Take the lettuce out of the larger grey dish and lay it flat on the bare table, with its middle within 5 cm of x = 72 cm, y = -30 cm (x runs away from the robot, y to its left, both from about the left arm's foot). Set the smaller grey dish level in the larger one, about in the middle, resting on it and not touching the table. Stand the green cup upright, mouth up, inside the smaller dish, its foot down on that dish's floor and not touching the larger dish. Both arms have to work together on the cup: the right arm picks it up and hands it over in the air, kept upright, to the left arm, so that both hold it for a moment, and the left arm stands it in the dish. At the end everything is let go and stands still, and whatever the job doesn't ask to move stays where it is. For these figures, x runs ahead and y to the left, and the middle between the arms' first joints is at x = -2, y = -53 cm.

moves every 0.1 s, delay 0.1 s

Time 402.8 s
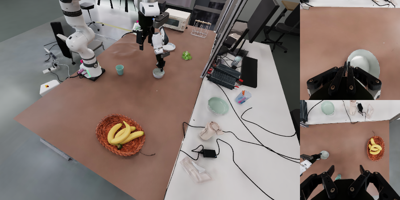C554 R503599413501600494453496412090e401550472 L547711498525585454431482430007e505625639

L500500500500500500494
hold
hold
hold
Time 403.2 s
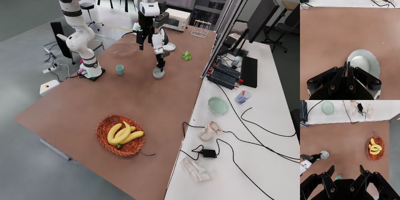C554 R503599413501600494453496412090e400550472 L547711498525585454431482430007e504624639

hold
R497506503499496496500 L500487500
R494511506499493491500 L500475500
R487521512498489485500 L503468518500497500494
R490515508499492489500 L503483520500497500494
R489520509499491488500 L505485531500495500494
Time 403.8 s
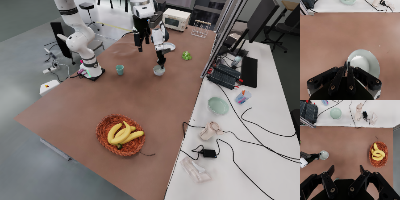C554 R500604415516599493463500407090e387547476 L548701501526585454433482428007e503614640

R489526513498483482500 L507490544500492500494
R479537520498479476500 L511491561500490500494
R472541523500478476500 L510497567500490499494
R477541522501477478500 L509502563500490499494
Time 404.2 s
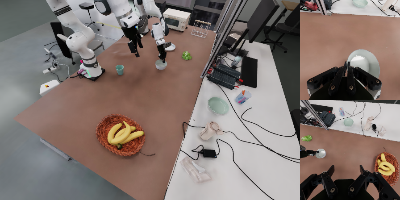C554 R494615421542591499488504401090e366547481 L552697520531586458442482421007e497593646

R478543523503475480500 L509501561499489499494
R476543525504474482500 L509498562499490500494
R475542525505473485500 L509499563500490500494
R475542524505473487500 L509499562500490500494
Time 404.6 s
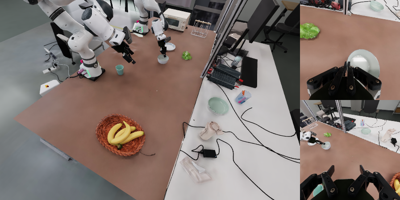C554 R484633431561576523527507404090e347552476 L557698546537585464456482412007e491580654

R475543525505473490500 L509499560500490499494
R474542524505473491500 L508500561500490499494
R475542523506473494500 L509500561500490499494
R475543522506473496500 L508499561499490500494
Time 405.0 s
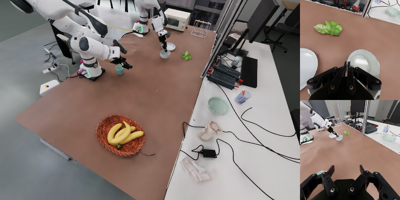C554 R472652442556565552564506423090e344556463 L563698572543585471470483406007e485571661

R475544521505472497500 L508499561499490500494
R474543522505472497500 L508499561500490500494
R473544521505473496500 L508499560500490500494
R474544520505473496500 L508499559500490500494
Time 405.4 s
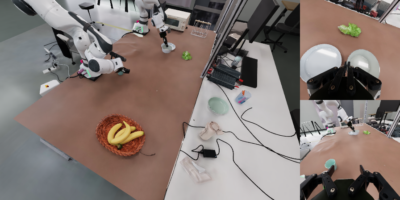C554 R460670453532558575590507457090e358556450 L567697598547585478486482403007e481566668

R474545521506473496500 L509500560499491500494
R473545521506472496500 L509500560499491500494
R476540518506477496500 L508502557500491500494
R479533512505481496500 L507504552500491500494
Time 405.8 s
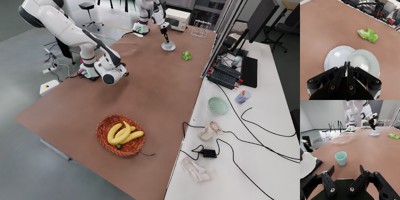C554 R449688463503550587600502496090e371563433 L572698624550585485501482402007e480562673

R485522507503486497500 L504509534500494500494
R491515506502490499500 L502513522
R496506502500496499500 L500509506
R498502500 L500504501
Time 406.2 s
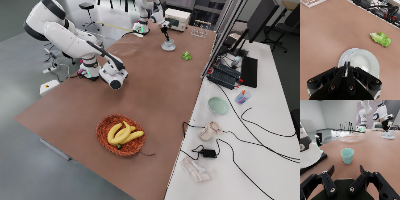C554 R443697466489547588599499514090e373573422 L575701638551585489509482402007e481561673

L497501497
L497501498
L498501499
hold
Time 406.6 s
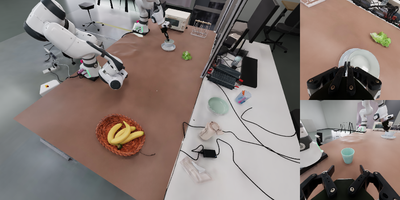C554 R443697466489547588599498514090e373573422 L575701638551585489509482402007e482562673

hold
hold
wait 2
R498504508 L499504492
R497509517 L498507484
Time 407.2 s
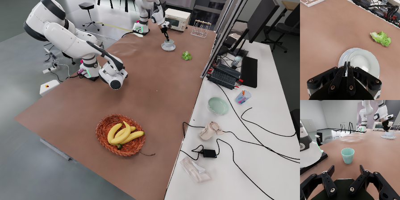C554 R443698466489547588599498514090e373573422 L574702637551585489509482402007e482562672

R496516528 L500512486
R496519531 L501515495
R496520533 L502513501
R496520533 L501508499
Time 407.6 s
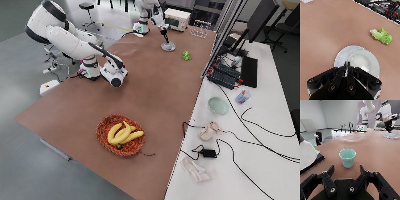C554 R441703478488547588599498514090e375576420 L574707634551585489509482402007e483566668

R496520532 L500503498499499500518
R496519531 L500501499500499500518
R497515523 L501500499500500499517
R497511516 L501499499500500499506
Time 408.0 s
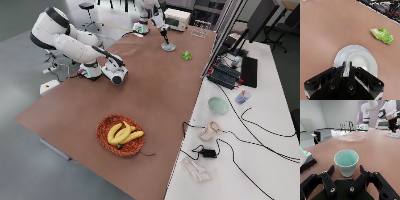C554 R439711491489547588599498514090e378581416 L574708633551585489510482402022e484567666

R499506507
R499503503
R500501501500500501460 L493488502
R500500500500500501460 L486477503
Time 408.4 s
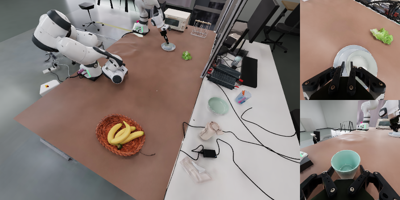C554 R439713494489547588599498514088e379583414 L574708633552585489509482402025e482567667

R500500500500500501460 L480473504
R500500500500500500460 L484477504
R500500500500500500460 L495487503
R500500500500500500460 L498496502
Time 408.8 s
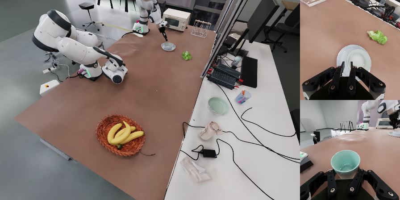C554 R439713494488547588599499514068e380583414 L568698634552585489509482402025e473562676

R500500500500500500460 L502500501
hold
hold
hold
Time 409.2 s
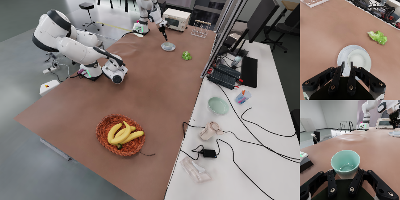C554 R439713494488547588599499514068e379583414 L568698634552585489510482402025e473561677

hold
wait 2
R501488500 L496496495499498502540
R501476501 L493491489499496504540
R515471514500503500490 L488486483499493506540
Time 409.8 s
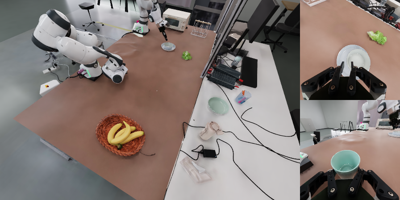C554 R439710494488547588599498514068e379583415 L567697633551586489511481403033e472560678

R529475528500506500490 L487484481498492507540
R543485542501508500490 L484482479497491508540
R546492543500509501490 L484481478497490508532
R546496542500510500490 L482481475498489509523
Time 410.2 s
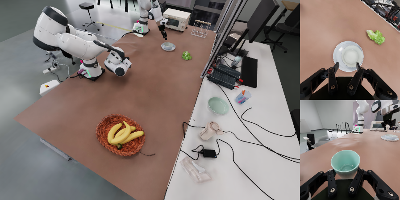C554 R452701506496547588600499505068e380583415 L562690624543590491525479406072e469558685

R546495541500509500490 L482481474498489509513
R546495541501509500490 L483482474497489509500
R547496542500509500490 L483483474497489509500
R546496542500509500490 L480485473497489509500
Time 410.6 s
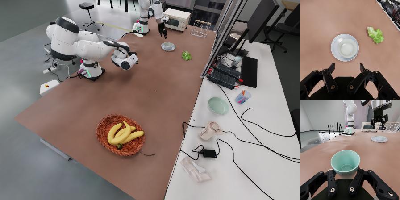C554 R471699523508546588600499491068e396593411 L555683613532595493543479412090e467557688

R545496542500509500490 L480484472497489510500
R546496540500509501490 L481486472497488510500
R546497541500509501490 L481487472497488510500
R546496542499509500490 L480489470497489510500
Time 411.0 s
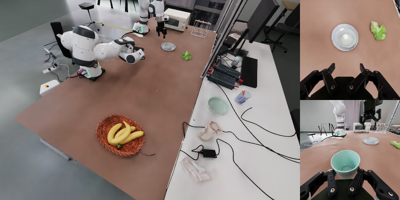C554 R490697541520546586598499478068e416603415 L547677602520598493560482422090e468557687

R546497542500509500490 L479490470496489510500
R546497541500509500490 L480491470496488510500
R547497540500509500490 L479492470497488510500
R545496541499509500490 L479494471497489510500
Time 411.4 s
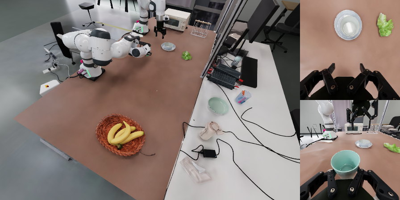C554 R509695558531546583594499465068e435611428 L539672589507599489575488435090e471557684

R544496542499509500490 L481496472497489509500
R538498534500508500490 L485498477498491508500
R531499527500506500490 L486499479498492507500
R519501514500503500490 L489499485499494505500
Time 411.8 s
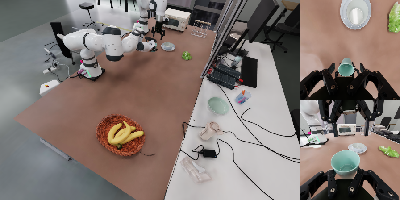C554 R526693574541547578589499454068e448614444 L532670579496599485585495447090e473559680

R511499509500502500490 L491500490499496503500
R504499504 L495501494
L498501497
hold
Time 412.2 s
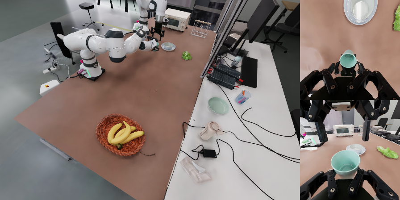C554 R530693577543546578588499452068e451620448 L530670575494598484587498452090e473560678

R499499502 L498500499
R499501502 L497501500
Re500495501 L497501500
Re500492501
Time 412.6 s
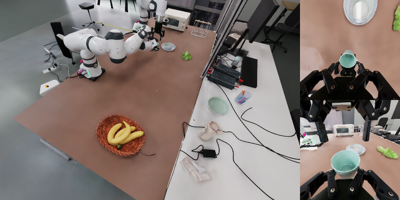C554 R530694577543546578588499452068e451621448 L530670575493598484587498452090e473560678

Re500491501
Re499491501
Re499491500
Re499491500
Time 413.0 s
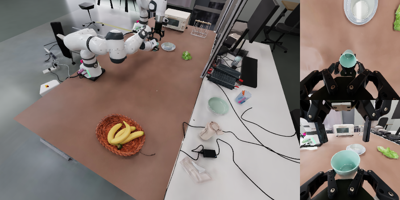C554 R530694577543546577588499452068e451621448 L530670575493598484587498452090e473560678

Re499491500
Re499491500
L499509499
L499518497
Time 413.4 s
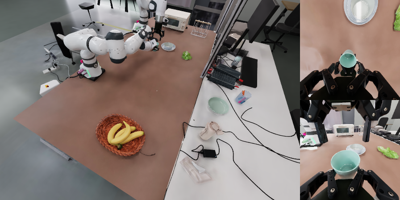C554 R530694577543546577588499452068e451622448 L530671575493598484587498452090e473561678

L498527495
L498527494
L498522495
L499518495
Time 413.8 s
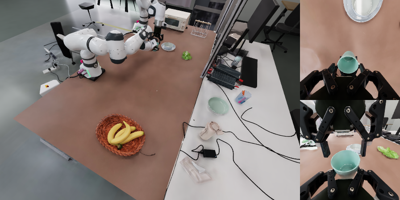C554 R530694577543546577588499452068e451622448 L529681574493599484588498452090e472564673

L500510496
Re500496500 L500505497
Re500495500 L500500498500500500460
Re500495500 L500498499500500500460
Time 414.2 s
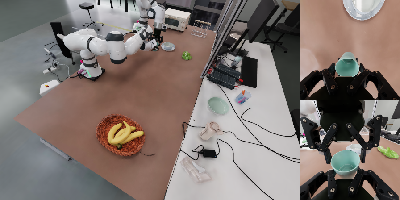C554 R530694577543546577588499452068e451623448 L528685574494599484588498452088e471566670

Re500495500 L500499499500500500460
Re500495500 L500499499500500500460
Re500494500 L500499499500500501460
Re500494500 L500499499500500501460
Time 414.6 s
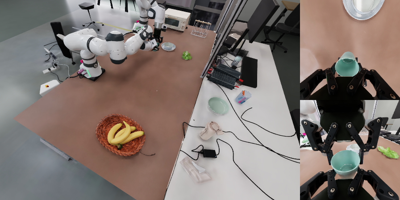C554 R530694577543546577588499452068e452623448 L528685573494598484587498452078e471566670

Re500494500
Re500494500
hold
hold
hold
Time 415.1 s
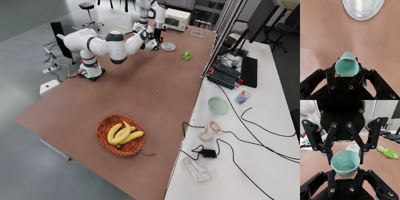C554 R530693577543546577588499452068e452623448 L529685573493598484587498451078e472566670

R499500500500500500521
R500500500500500500521
R500500499500500500521
R500500499500500501514
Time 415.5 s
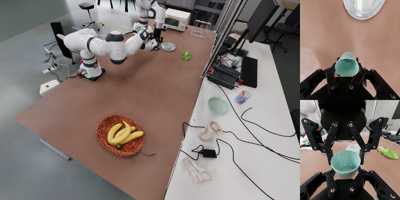C554 R530693577543546577588498452080e451623448 L528684573492598484588499452078e472566670

R495495490500500500505 L501502502
R491489482
R482481468e479475468 L507501508
R477477460e472466463 L514501514
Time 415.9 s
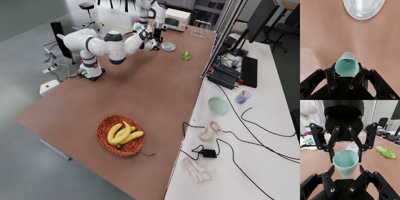C554 R528691573544546577588498452089e449620444 L529685573493598484588499452078e473565671

R474476461 L526501527
R477478464 L533500534
R484485474 L539501541
R487489482 L540502542
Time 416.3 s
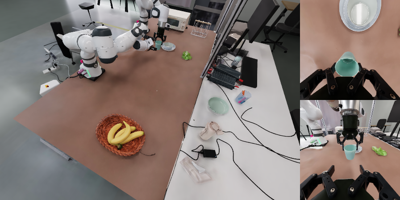C554 R520681557544546577588498452089e438609431 L540685585493598484588499452078e477562674

R494496494 L540502543
R498499499 L540502543
L540502542
L540502542
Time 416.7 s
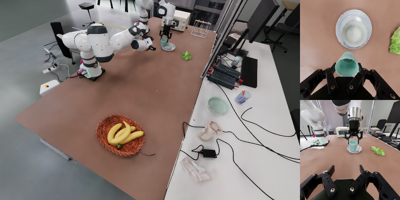C554 R518679554543546578588498452089e434605428 L558686603493598484588499452078e486558678

L535502536
L529501531
L519501520
L511501514
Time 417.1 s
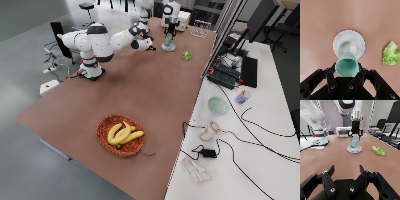C554 R518679554543546577588498452089e434605428 L572687618493598484588498452078e493556680

L503500505
hold
hold
hold
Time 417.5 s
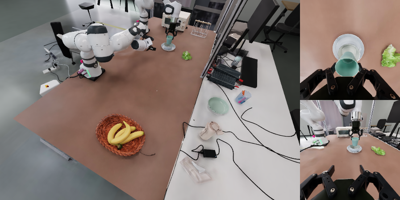C554 R518679554543546577588498452089e434605428 L574687620493598484588498452078e494556680

hold
L500509501
L500518501
L502526500
L502527498
L501523498
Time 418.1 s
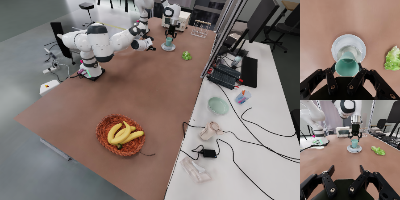C554 R518679554543546577588498452089e434605428 L574694621492598484587499452078e495559676

L502520499
L502513498
L502510498
L501505498500500499514
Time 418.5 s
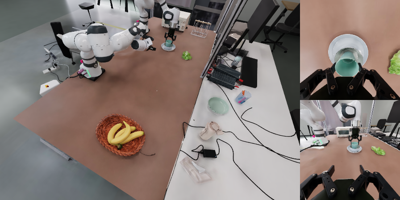C554 R518679554543546577588498452089e434605428 L574701620492598484587499452078e496563671

L501503500500500499512
L501501499500500500512
L500501500500500500505
hold
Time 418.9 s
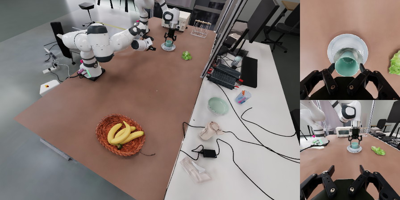C554 R518679554543546577588498452089e434605428 L574702620493599484587498451090e496563670

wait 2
L501492502
L502483503
L502467505
L501459508
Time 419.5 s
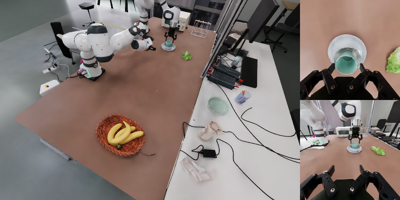C554 R518679554543546577588498452089e434605428 L575697620494598484587498451090e496561674

L501457508
L501461509
L500472507
L499481505
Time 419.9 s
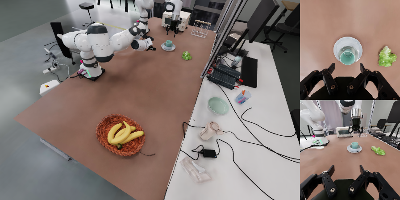C554 R518679554543546577588498452089e434605428 L576681623493598484587498451090e496553688

L499493503
L499498501
hold
hold
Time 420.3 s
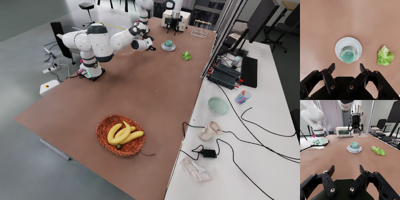C554 R518679554543546577588498452089e434605428 L576678624493598484587498451090e497551693

hold
hold
hold
hold
